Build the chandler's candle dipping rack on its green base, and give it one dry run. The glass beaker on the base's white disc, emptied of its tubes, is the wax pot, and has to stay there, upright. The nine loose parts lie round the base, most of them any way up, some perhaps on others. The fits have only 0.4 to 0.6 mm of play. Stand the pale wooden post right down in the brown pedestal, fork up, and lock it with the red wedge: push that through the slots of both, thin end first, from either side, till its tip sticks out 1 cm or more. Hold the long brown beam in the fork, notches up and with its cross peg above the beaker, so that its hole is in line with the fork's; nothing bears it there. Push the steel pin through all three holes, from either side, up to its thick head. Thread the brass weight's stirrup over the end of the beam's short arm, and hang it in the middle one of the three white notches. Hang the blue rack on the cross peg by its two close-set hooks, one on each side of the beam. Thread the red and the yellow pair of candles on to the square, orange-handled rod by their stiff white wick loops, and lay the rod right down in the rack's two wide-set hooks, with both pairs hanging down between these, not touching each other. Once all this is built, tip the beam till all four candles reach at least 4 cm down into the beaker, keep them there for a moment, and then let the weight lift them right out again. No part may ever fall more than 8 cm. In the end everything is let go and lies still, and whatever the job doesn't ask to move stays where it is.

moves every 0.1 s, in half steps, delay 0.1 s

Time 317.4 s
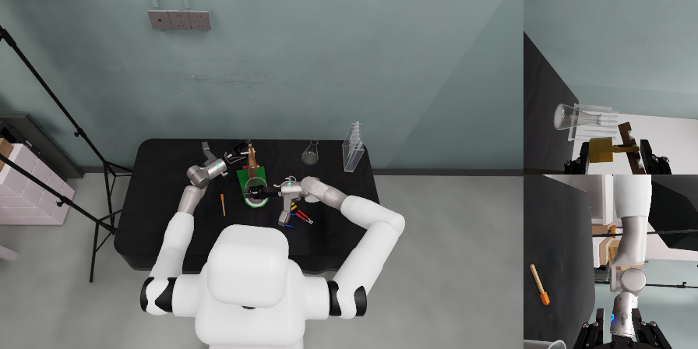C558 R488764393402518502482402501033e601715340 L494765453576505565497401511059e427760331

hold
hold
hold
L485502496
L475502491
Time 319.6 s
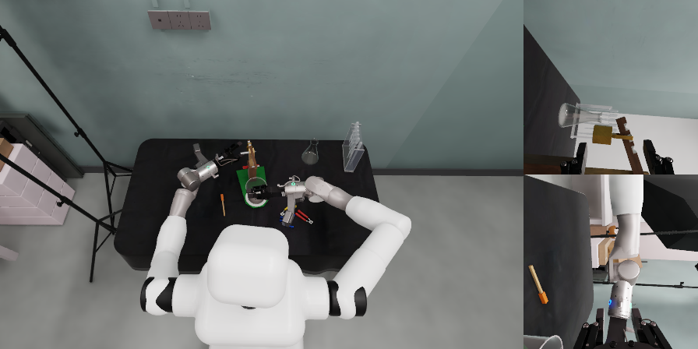C558 R493759390402518502482402501033e605712336 L485765450576505565497401511066e421761328

R571418467
R571416467
R571416467
R569416469
R569418469
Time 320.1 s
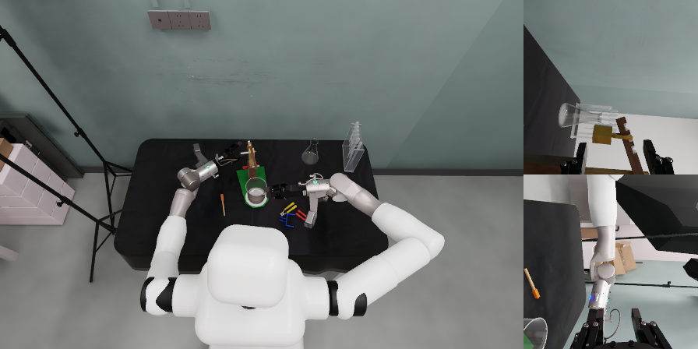C558 R510739381402518501482402502033e619702320 L485765450576505565497401511066e421761328

R569418469
R555434475
R542448483
R521472491
R506490499
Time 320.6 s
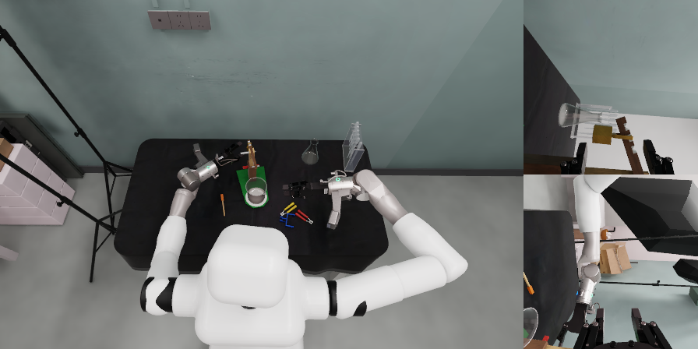C558 R524723374402518502482402501033e625698306 L485765450576505565497401511066e421761328

hold
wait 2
L485504490506508503495
L469506480513514506495
L450514472518516512494
L449516462522522515494
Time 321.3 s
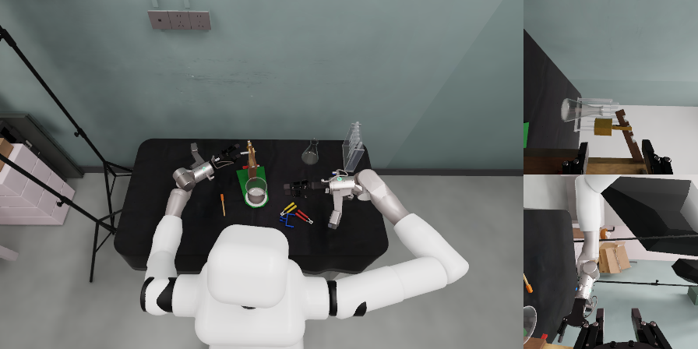C558 R524723374402517502483402501033e625698305 L481765447581503559500400504062e417759328

L449518458522524517494
L450518456522522517494
L458518453524522517494e438458502
L466520452524524517494e440454503
L474526449525524521494
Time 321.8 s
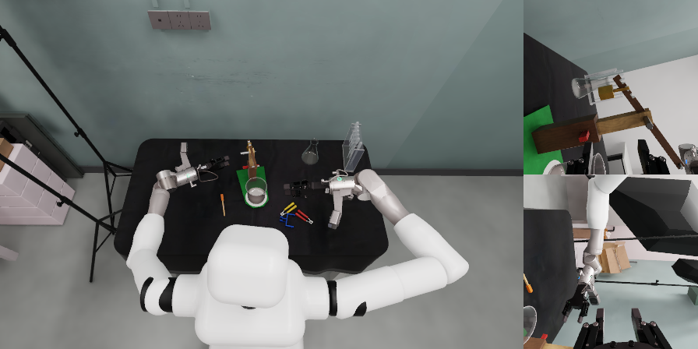C558 R524723374402517502483402501033e625698305 L469768435591503541512403479052e404752328

L480522448524524519494
L488518447524524519494
L490518451524522519494
L500516448524522519494
L505516445524522519494
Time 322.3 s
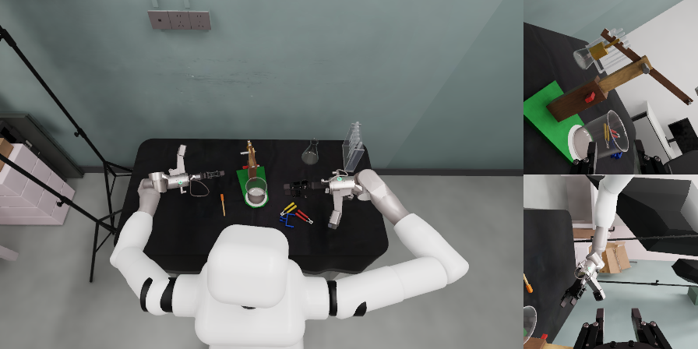C558 R524723374402517502483402501033e625698305 L465773421597512523521414454043e395745327

L515516442526524519494
L519518441524524519494
L525518443523524519494
L527518444524522519494
L535518443525524521494e479480492
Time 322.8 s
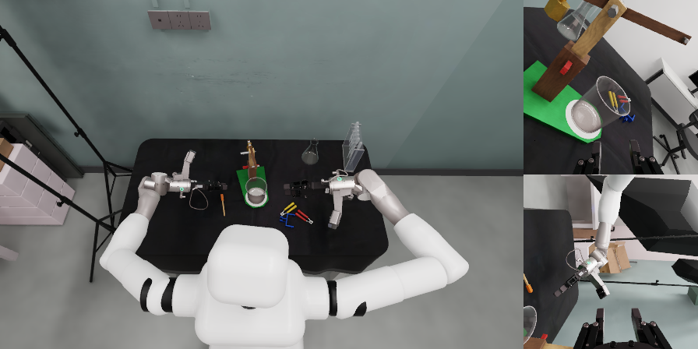C558 R524723374402517502483402501033e625698305 L469777408596526507524431431033e389741324

L541520443523524523494e481478496
L548520446525524523494
L552518447525524521494
L534510468514514512494
L537508471511514511495
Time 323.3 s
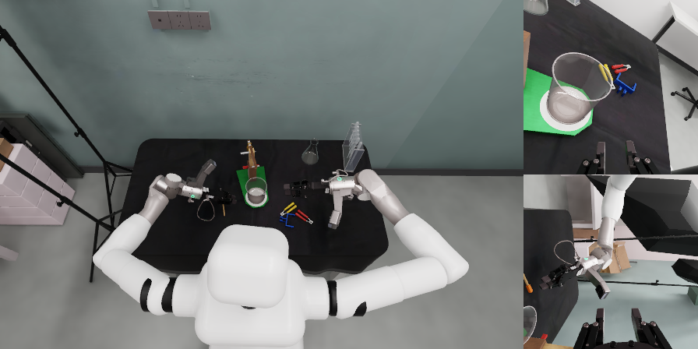C558 R524723374402517502483402501033e625698305 L479782395590543497520452415023e386738323

L548516466518518518500
L545508468514516512500
L549508470514516512500
L555518471516518518500
L551508470512516513500
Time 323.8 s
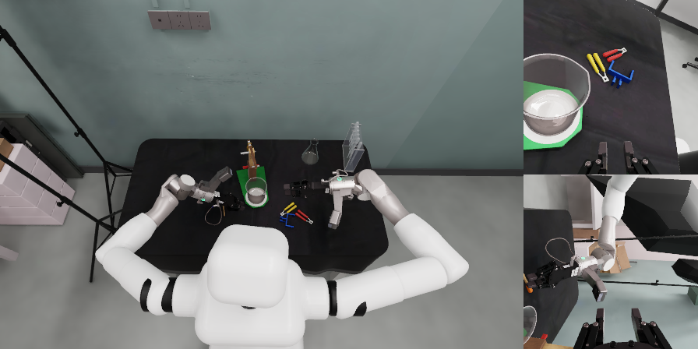C558 R524723374402517502483402501033e625698305 L489786388582556492515466407020e388738325

L551508476514514512500
L559514475516516516500
L561510470512518513500
L560510477512518515500
L564514480516518518500
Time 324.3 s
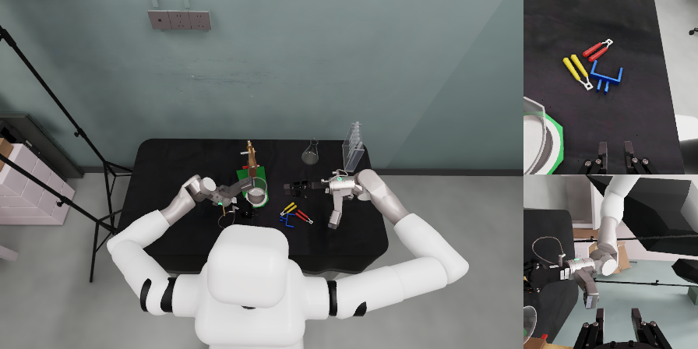C558 R524723374402517502483402501033e625698305 L501789383574567489506477403020e394739331

L568510478514518514500
L568512482512516515500
L571516485514516516500
L571514485514518516500
L563516488512516515500
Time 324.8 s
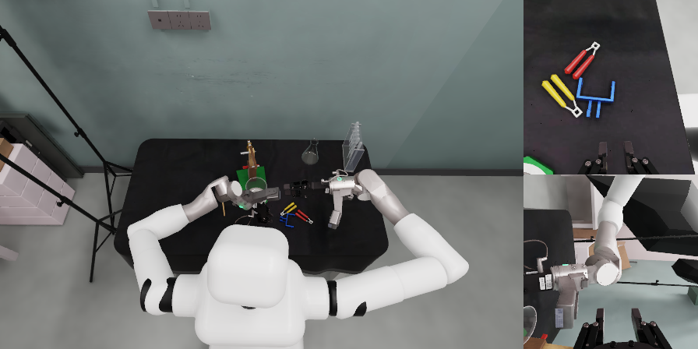C558 R524723374402517502483402501033e625698305 L518793378560579489494491401020e408739342

L552516494509512511500
L542514495507510509500
L532512498505508507500
L528510497505506505500
L516508498502504504500
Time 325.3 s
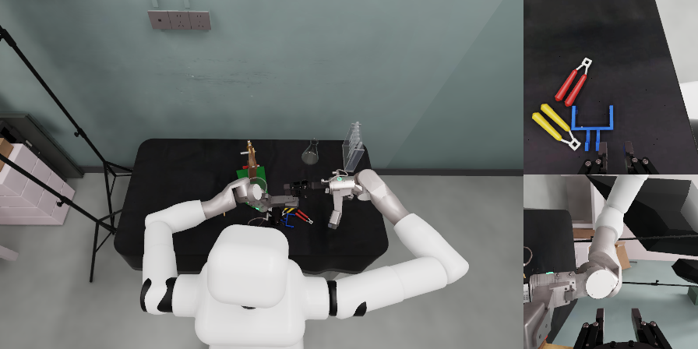C558 R524723374402517502483402501033e625698305 L529796377552585490486497401020e420738349

L512508499
L510510501502502504500
L512512499
L512512499
L510512501502502502500
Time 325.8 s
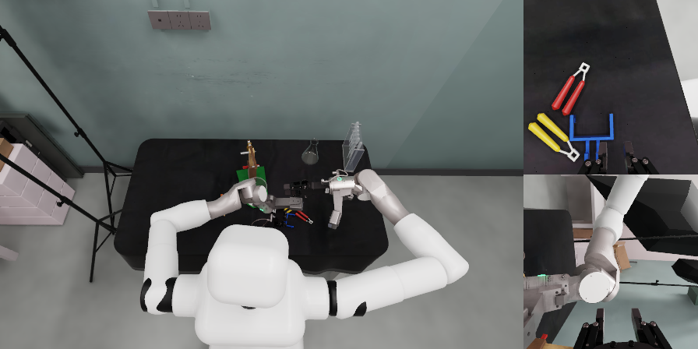C558 R524723374402517502483402501033e625698305 L532798376550586490484498401020e424738350

L512512497
L508508497
L504504500e507492505
Le505492505
hold
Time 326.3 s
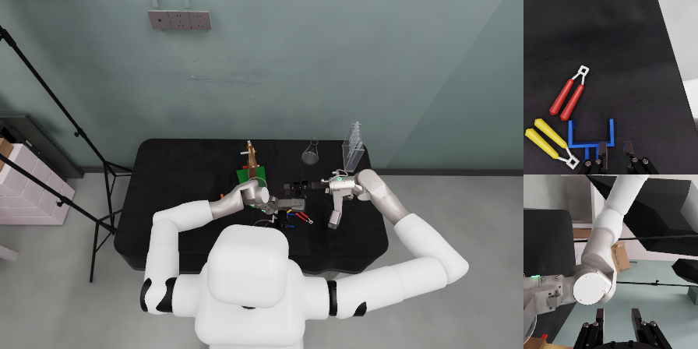C558 R524723374402517502483402501033e625698305 L534800376550586490483498401020e426738351

hold
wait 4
L510512499
L520522498
L516518496
L512518497
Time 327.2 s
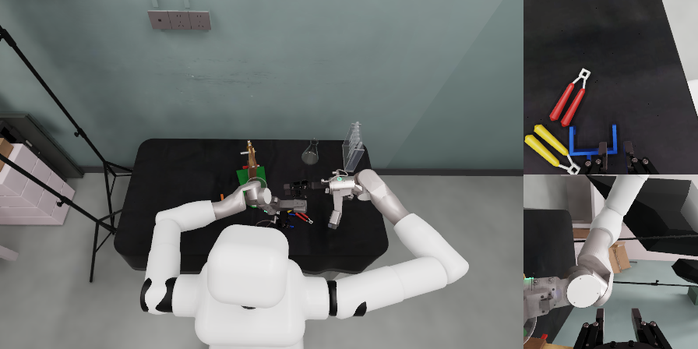C558 R524723374402517502483402501033e625698305 L536802376549586491483499401020e428738351

L510520499
L509520495
L508516497
L508514497
L504512498
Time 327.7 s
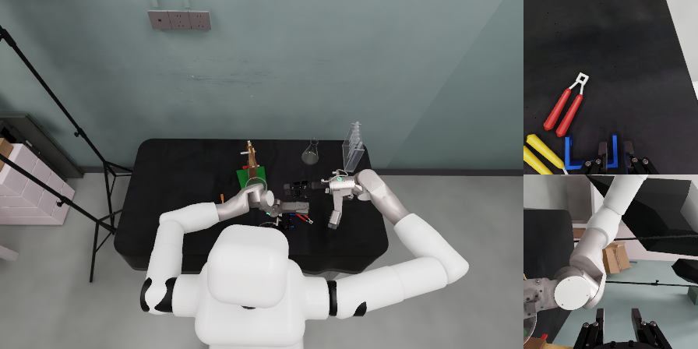C558 R524723374402517502483402501033e625698305 L539806376549586491483499401020e431740350

L506512497
L506514499
L506512497
L502506498500500502480
L502502500500500502480
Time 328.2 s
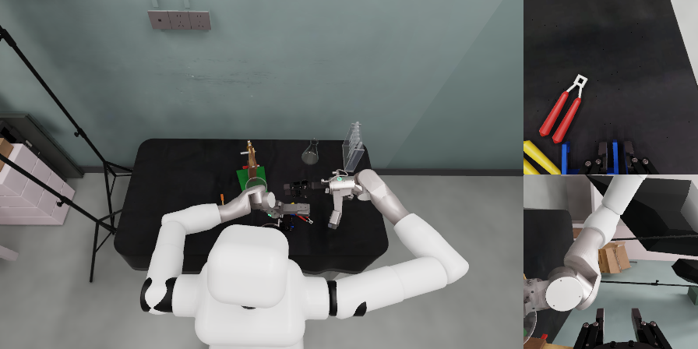C558 R524723374402517502483402501033e625698305 L540809376549586491483499401020e432741350

L500502500500500500491
hold
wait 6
L500486500
L500470500
L498454502501498488496
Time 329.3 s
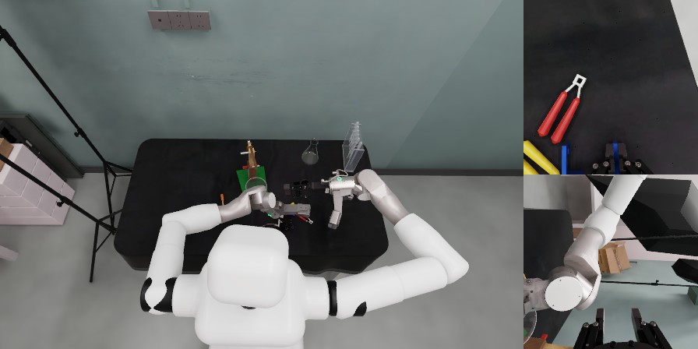C558 R524723374402517502483402501033e625698305 L540809375549587491483499401005e432741350

L497448504500496480496
L489458505497490472496
L491462505494486465496
L484468504492482465496
L485468506490480467496
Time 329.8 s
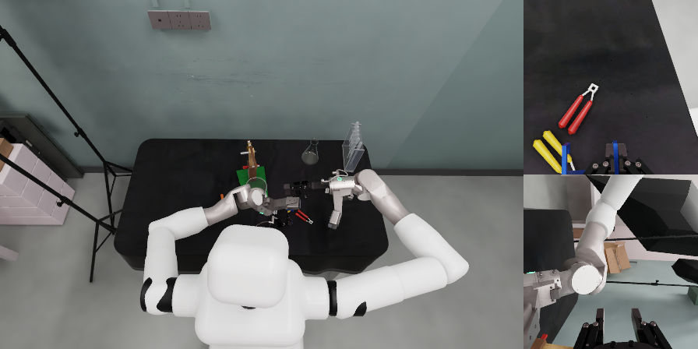C558 R524723374402517502483402501033e625698305 L538797377567574494491500400005e420745344

L484468504488478467496
L481470506486478469496
L479470507484478472496
L479468509484476472496
L479468509482476472496
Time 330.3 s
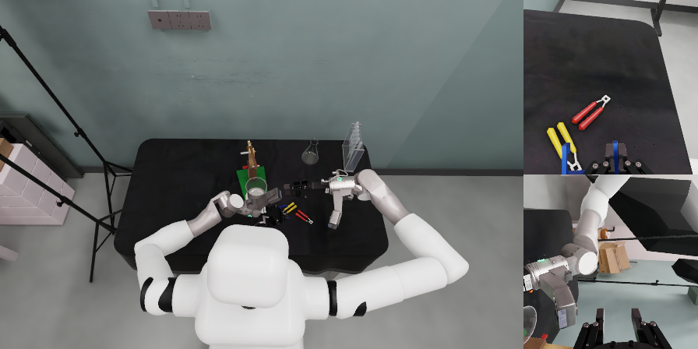C558 R524723374402517502483402501033e625698305 L533790379585552502510488401005e409753331

L479470509481476474496
L477468511479476476496
L475466509477476477496
L473466511477478477496
L473468511477480477496
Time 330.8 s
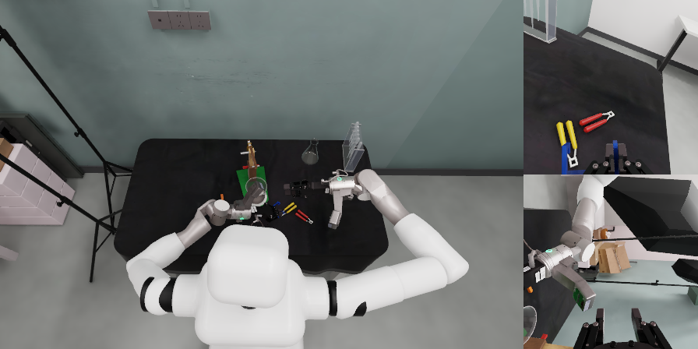C558 R524723374402517502483402501033e625698305 L528783381593535512524468408005e404758319

L471468514475480479496
L471466514473480479496
L469464514473484477496
L467466512471486477496
L465466514471488479495
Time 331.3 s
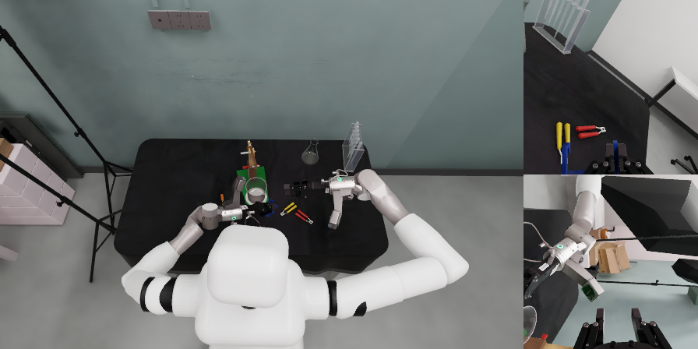C558 R524723374402517502483402501033e625698305 L520773384596519523529439426005e401761309

L467466514471490477495
L468466516471492475495
L470470516471494477495
L470474516471496477495
L472474516471496475495
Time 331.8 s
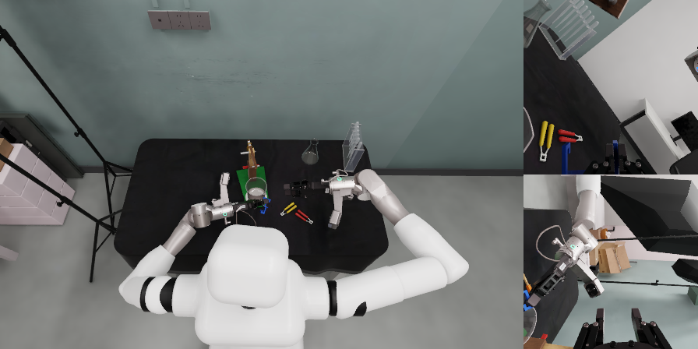C558 R524723374402517502483402501033e625698305 L513766387596506526520418446005e401762304

L474476515471498473495
L477476513471500473495
L479478513472500471495
L481480512474498471495
L483482510472500471495
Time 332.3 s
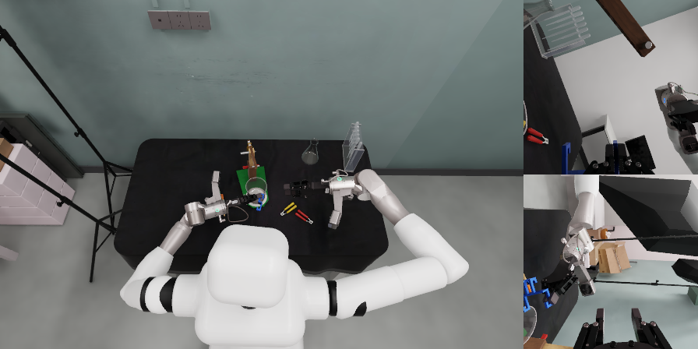C558 R524723374402517502483402501033e625698305 L506759390596488527496404473005e402763301

L485482508474502471495
L489488507479500476495
L491490507484500482495
L497494504493500491495
L498496504
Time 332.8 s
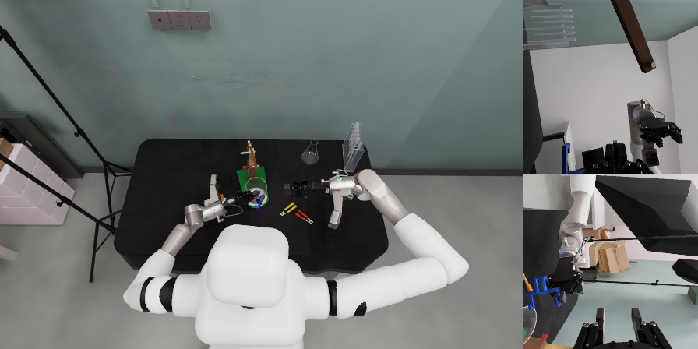C558 R524723374402517502483402501033e625698305 L503756391592475529477403491005e404765300

L500496502
L500496502
L500496502
L500496502
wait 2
R499508508e497500508
R492534533498502500500e490500531
R485572560496506498500e477504561
R476608571497504494500e466510583
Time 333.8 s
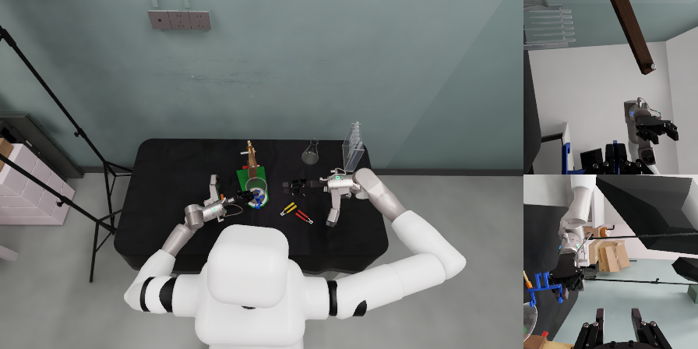C558 R523727379402517503483401501033e623699310 L503755391592474530476403492005e404765300

R468632566499500492500e451516597
R462642551503494492500e441524598
R459642529505488491500e434530591
R461626511505486493500e437532576
R467598496505486493500e446528555
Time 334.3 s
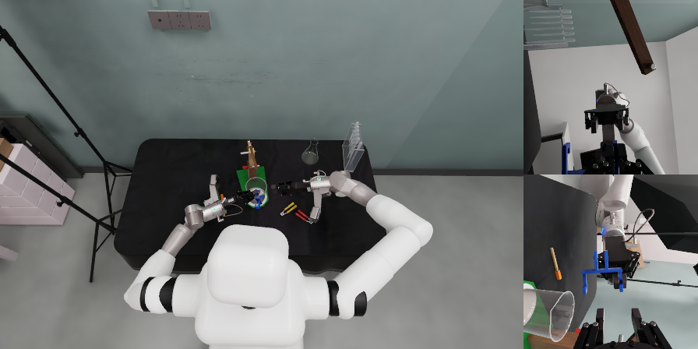C558 R515758392403522500478403496033e611703332 L503755391592474530476403492005e404765300

R481562492503488496500e466518532
R494526497e486508514
R500508500
hold
hold
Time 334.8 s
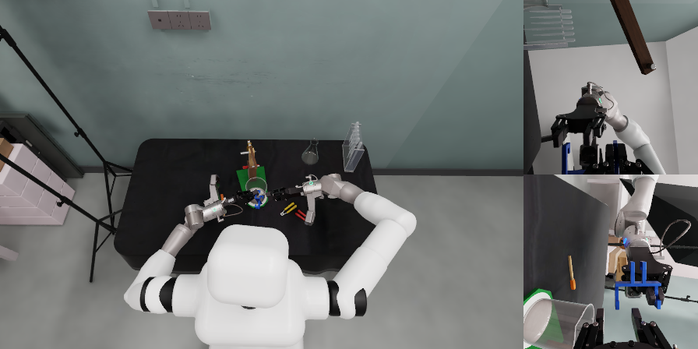C558 R511768391403525494476403492033e604707339 L503755391592474530476403492005e404765300

hold
R500502500500502500486
R500502500500502500486
R500500500500500500491
hold
hold
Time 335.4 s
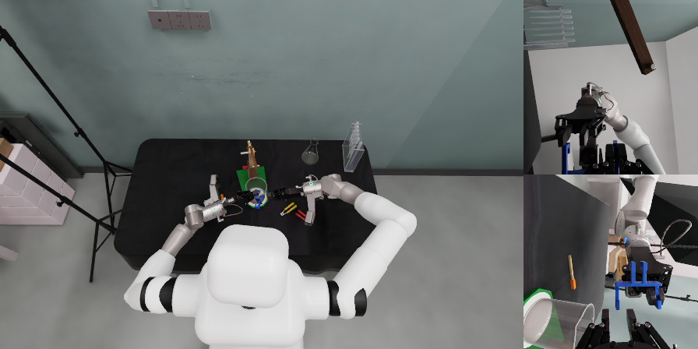C558 R511769391403525495476403492021e604707338 L503755391592474530475403492005e404765300

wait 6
R486502498
R473504495
R479504494
R484502498
R482504500
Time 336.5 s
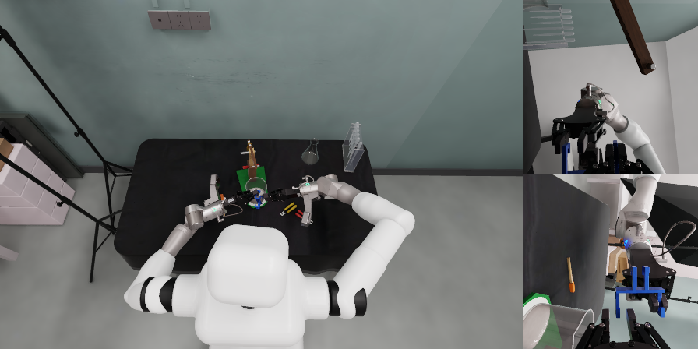C558 R508769391403525494475403492021e603707339 L503755391592474530475403492005e404765300

R482504498
R484504498
R484504500
R484502498
R486502498
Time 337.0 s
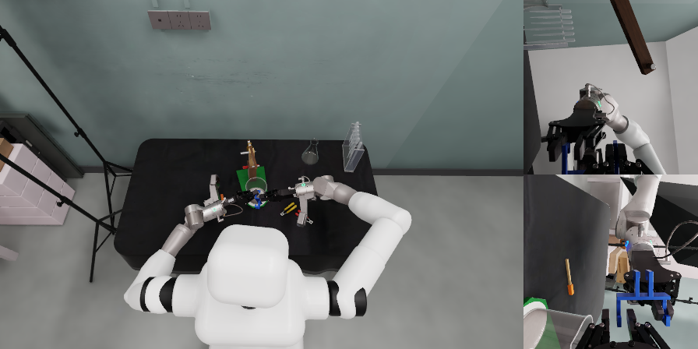C558 R504771391403525494475403492021e602708341 L503755391592474530475403492005e404765300

R490502499
R496502500500500500480
R500500500500500500480
R500500502500502500491
hold
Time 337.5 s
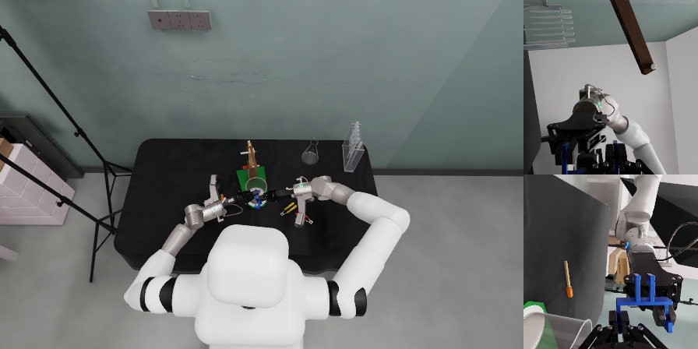C558 R502771390403525494475403492005e601708341 L503755391592474530476403492005e404765300

hold
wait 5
L500500500500500500514
L500500500500500500511
L500500500500500500508
hold
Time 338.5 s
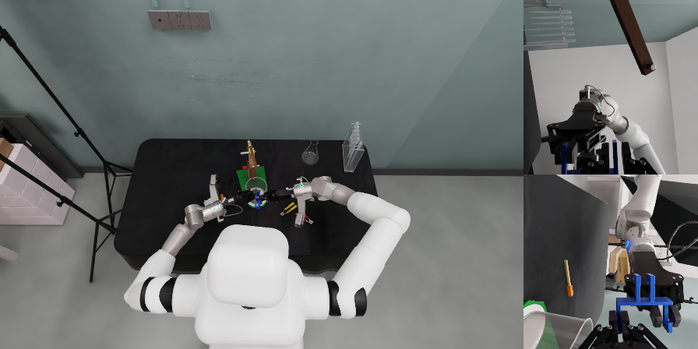C558 R502771391403525495475403492005e601708341 L503755391592474530475403492014e404765299

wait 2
L489504495
L479506492
L458514489
L444518485
L432520490
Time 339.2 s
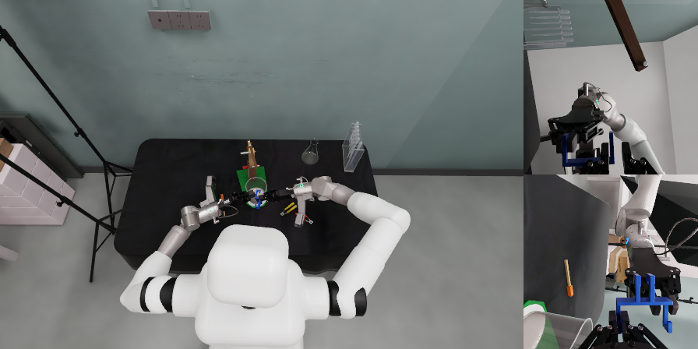C558 R502771391403525495475403492005e601708341 L499756390592473530474404492015e402764298

L427520495
L441516499
L442516503e462470501
L432512506e458464505
L434516508
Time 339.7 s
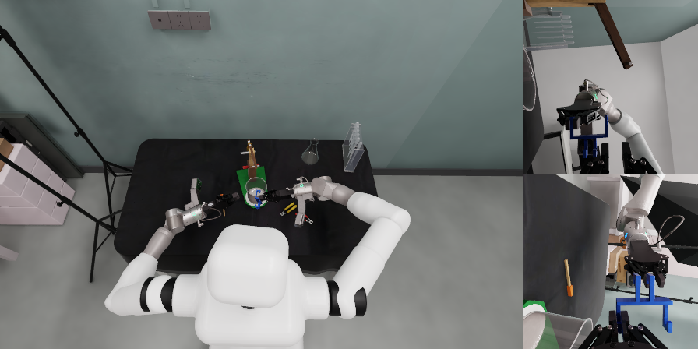C558 R502771391403525495475403492005e601708341 L482758389591472530474404491015e393758295

L441514509
L445510511
L451506512e471470512
L461506509e471468514
L470510506
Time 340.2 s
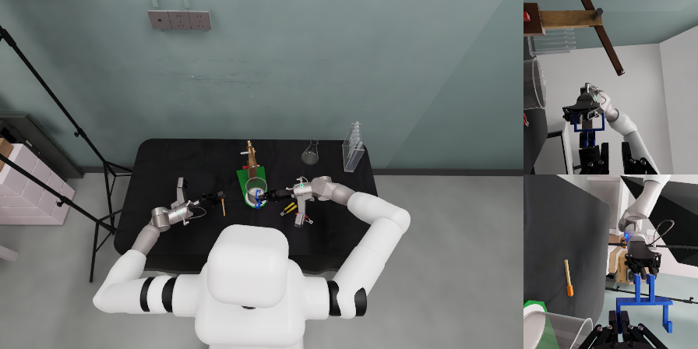C558 R502771391403525495475403492005e601708341 L468759391591473530474404491015e387752296

L476508505
L478506505
L480506504e485480510
L482504504e483476510
L484506502
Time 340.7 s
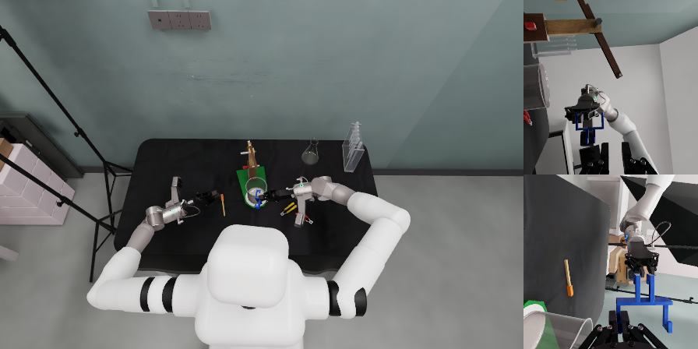C558 R502771391403525495475403492005e601708341 L463760392592473530474404491015e384748298

L484506502
L488506501
L492506501
L496504500e493488505
L498504500e493488505
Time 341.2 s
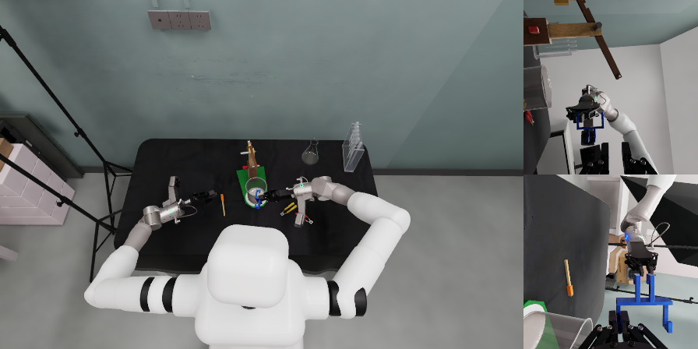C558 R502771391403525495475403492005e601708341 L460760392592473530475404491015e383746299

L498504498
hold
hold
R490494497498500504497e496504502
R458476489498500516497e491514505
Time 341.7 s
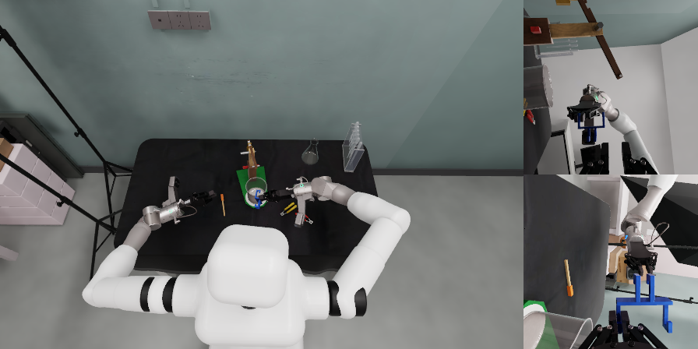C558 R502771390403525495476403492005e601709341 L460761392592474530475403492015e382745300

R417448480496502533497e483528508
R385418468490504548497e473546511
R370392461483506560497e465560510
R373368463476512571497e459574507
R389352469467518579497e452586500
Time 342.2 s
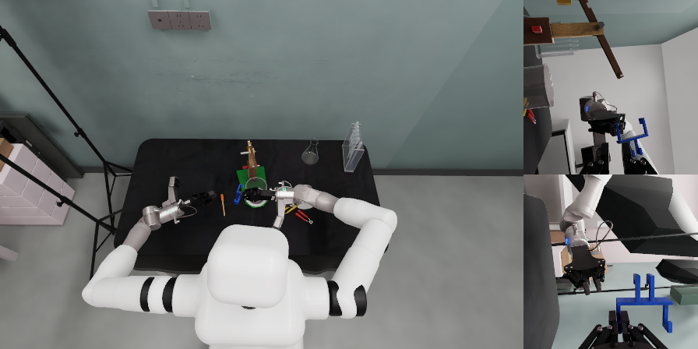C558 R478750386401485501515401501005e595719343 L460761392592474530475403492015e382745300

R417346484456524582497e446594488
R454352506445530581497e441602477
R491374527437532580497e437604465
R526408545429534575497e434602454
R549450556422534568497e432598440
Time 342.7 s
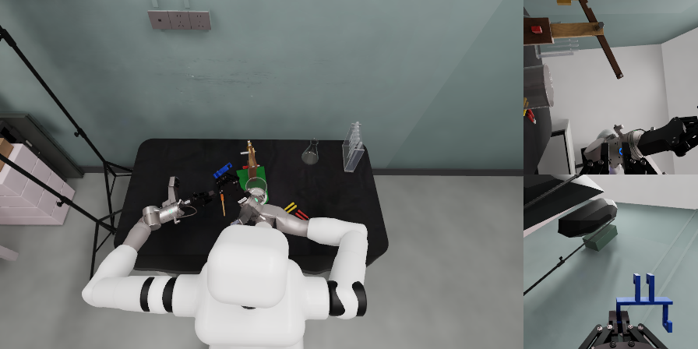C558 R465713390440435546579443524005e581742338 L460761392592474530475403492015e382745300

R564492559417532562497e433592430
R571530554416528555497e432582422
R569558540419522546497e438570417
R565574524424516541497e444556418
R556580509434512534497e448544422
